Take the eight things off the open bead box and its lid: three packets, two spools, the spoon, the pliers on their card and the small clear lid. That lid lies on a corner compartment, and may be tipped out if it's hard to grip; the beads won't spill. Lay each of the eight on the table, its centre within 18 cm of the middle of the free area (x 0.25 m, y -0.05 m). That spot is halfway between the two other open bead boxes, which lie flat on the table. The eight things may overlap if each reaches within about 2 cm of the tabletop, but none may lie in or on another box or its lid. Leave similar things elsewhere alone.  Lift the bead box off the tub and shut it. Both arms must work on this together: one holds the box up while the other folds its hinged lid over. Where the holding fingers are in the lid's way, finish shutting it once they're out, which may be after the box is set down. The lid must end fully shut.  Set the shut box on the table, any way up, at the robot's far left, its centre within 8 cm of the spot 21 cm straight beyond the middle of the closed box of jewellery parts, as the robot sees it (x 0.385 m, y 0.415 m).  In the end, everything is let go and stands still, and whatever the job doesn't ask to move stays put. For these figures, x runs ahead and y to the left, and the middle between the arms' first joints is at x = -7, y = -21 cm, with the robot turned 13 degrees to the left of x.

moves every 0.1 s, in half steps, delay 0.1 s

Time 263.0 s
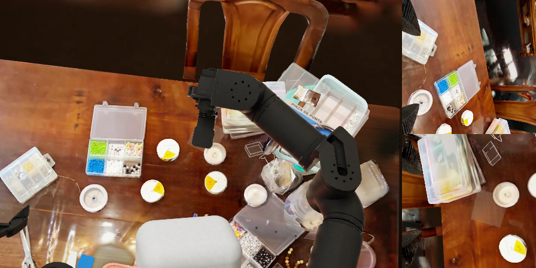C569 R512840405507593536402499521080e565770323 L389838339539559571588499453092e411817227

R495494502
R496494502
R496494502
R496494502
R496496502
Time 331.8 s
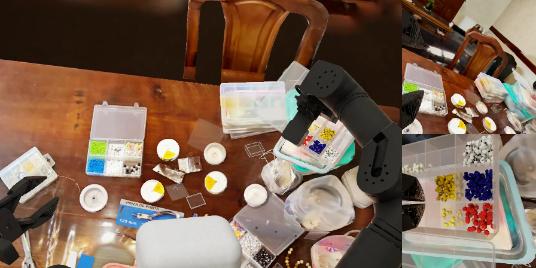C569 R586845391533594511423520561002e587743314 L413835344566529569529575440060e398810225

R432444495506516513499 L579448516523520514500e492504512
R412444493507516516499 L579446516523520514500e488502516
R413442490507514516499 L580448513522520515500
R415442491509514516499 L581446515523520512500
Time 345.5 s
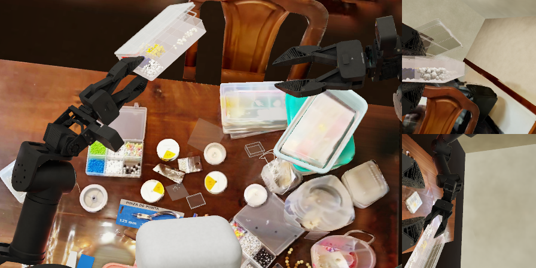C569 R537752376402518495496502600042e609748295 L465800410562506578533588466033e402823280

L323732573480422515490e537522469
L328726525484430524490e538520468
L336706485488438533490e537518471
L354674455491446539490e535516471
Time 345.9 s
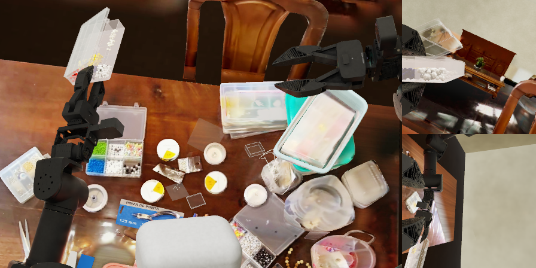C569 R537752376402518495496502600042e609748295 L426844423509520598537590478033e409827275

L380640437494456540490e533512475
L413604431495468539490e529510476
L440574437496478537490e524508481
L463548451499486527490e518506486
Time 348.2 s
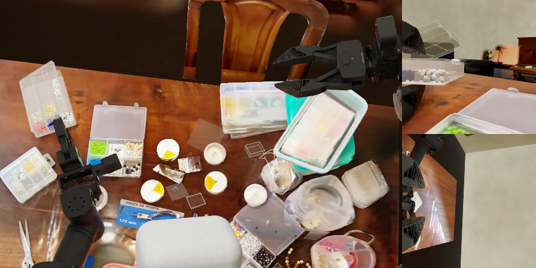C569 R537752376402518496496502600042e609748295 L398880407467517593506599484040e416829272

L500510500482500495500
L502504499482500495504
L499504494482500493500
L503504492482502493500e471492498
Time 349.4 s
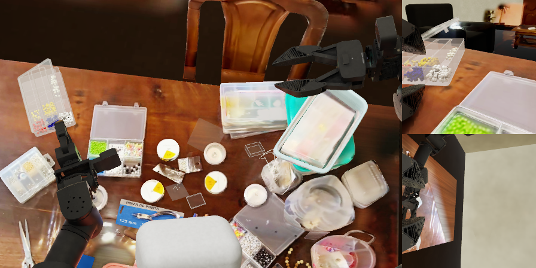C569 R537752376402518496496502600042e609748295 L400883401470545584516589457043e409828268

L509496472
L506478469492502497460
L502458469487502495460
L495436478488500497467
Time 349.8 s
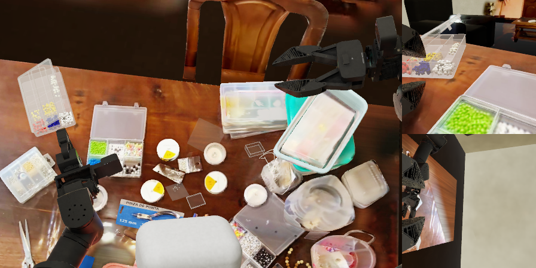C569 R537752376402518496496502600042e609748295 L402880395471550581517586453023e407827264

L494438481485500496486
L490440507485502496500
L481444530485500496500
L471444554489500496500
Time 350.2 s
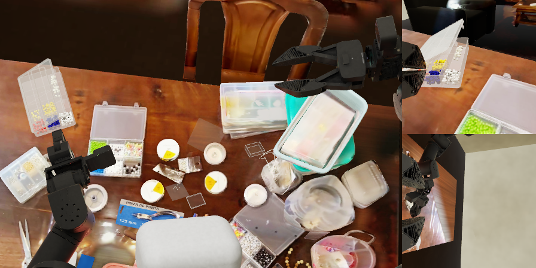C569 R537752376402518496496502600042e609748295 L401870393473561574520579442000e400823266

L470448561489500496500
L469456559487500495500
L470452561488500497500
L479470536493498499500
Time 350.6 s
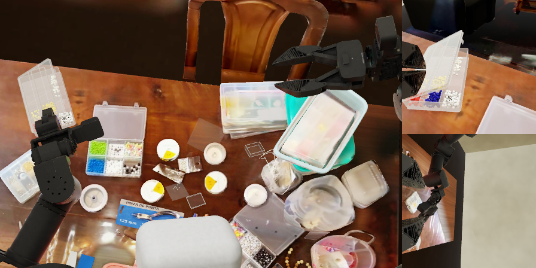C569 R537752376402518496496502600042e609748295 L396860404476569568523572435000e395820279

L491488515
L499506498
L501504497
hold
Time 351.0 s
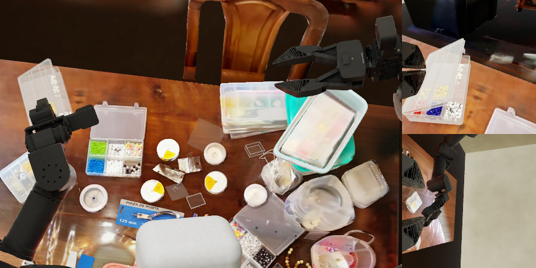C569 R537752376402518496496502600042e609748295 L394857408476570567524571434000e395818284

hold
L498514501
L497524503
L495530504
L496530506
L496528506
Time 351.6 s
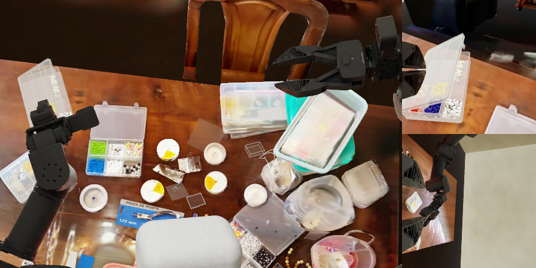C569 R537752376402518496496502600042e609748295 L393862408476571567524571434000e396818284

L496528506
L497528503
L497530503
L499530503
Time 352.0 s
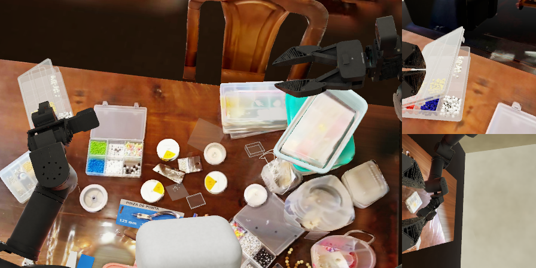C569 R537752376402518496496502600042e609748295 L393867410476571567524571434000e397819284

L500530500
L500528500
L500530500
L500530500
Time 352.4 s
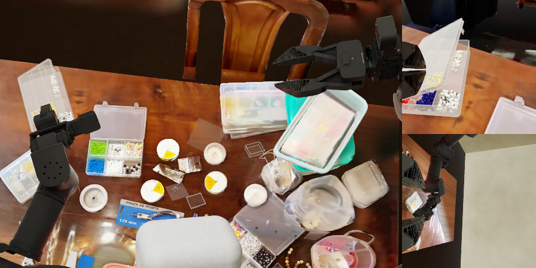C569 R537752376402518496496502600042e609748295 L392873410476570567524571434000e399820284

L502530499
L502530499
L501530497
L501528497
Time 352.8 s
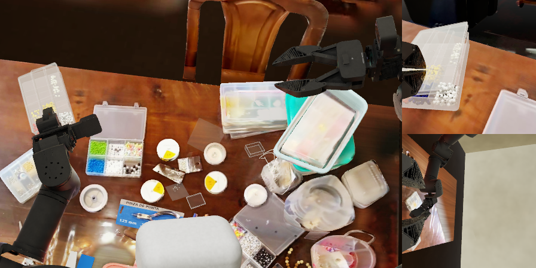C569 R537752376402518496496502600042e609748295 L392879410476570567524571434000e401821284

L502526499
L502524499
L501526497
L503524492
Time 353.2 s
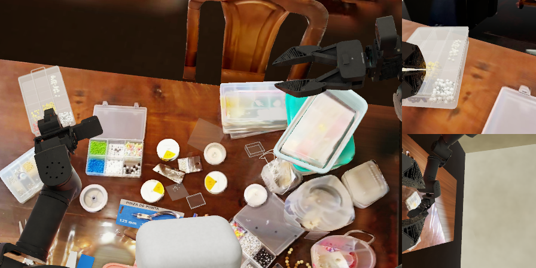C569 R537752376402518496496502600042e609748295 L392881411475569568523572435000e402822285

L503524488
L504500483
L506476480
L509446466498502501540
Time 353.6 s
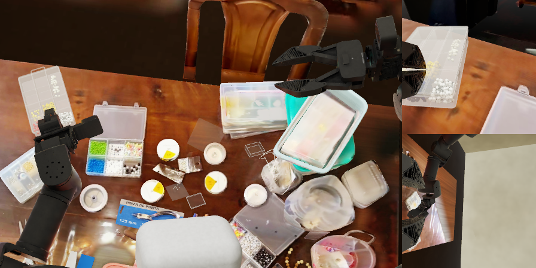C569 R537752376402518496496502600042e609748295 L393881410476571567524571434000e401822284

L512426458501502502540
L516426447500502500539
L520426445502502499520
L510456467503500501509
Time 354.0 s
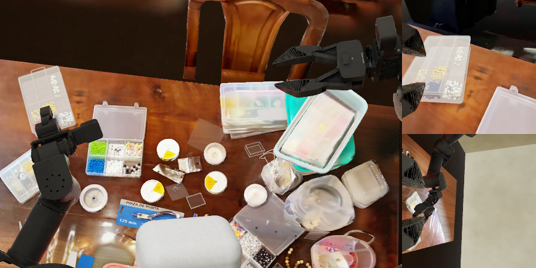C569 R537752376402518496496502600042e609748295 L396867401477571566524570433040e396820278

L503488488
L498504496
L499504498
hold
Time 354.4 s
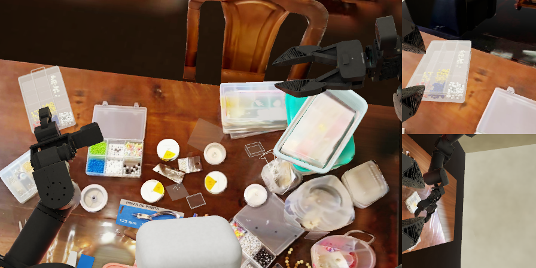C569 R537752376402518496496502600042e609748295 L397863398476570567524571434045e394820275

hold
hold
hold
hold
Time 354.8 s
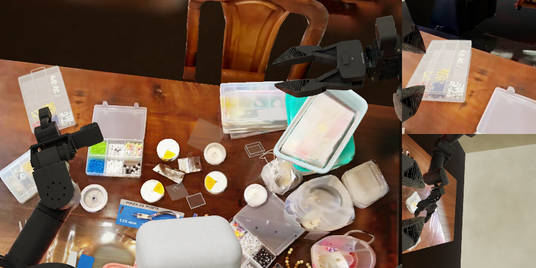C569 R537752376402518496496502600042e609748295 L397863398476570567524571434045e394820275

hold
hold
hold
hold
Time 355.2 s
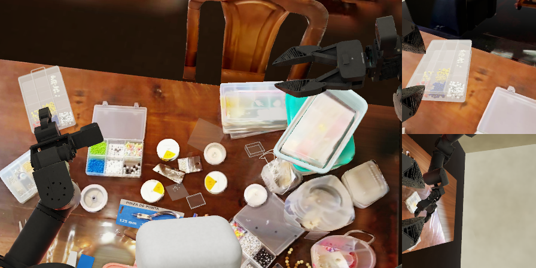C569 R537752376402518496496502600042e609748295 L397863398476570567524571434045e394820275

hold
hold
hold
hold
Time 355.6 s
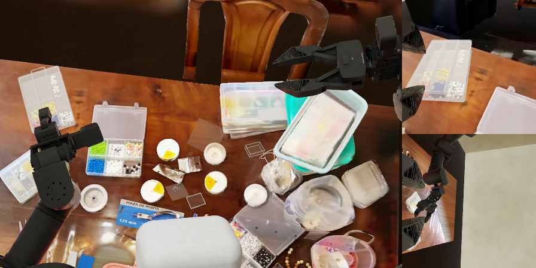C569 R537752376402518496496502600042e609748295 L397863398476570567524571434045e394820275

done
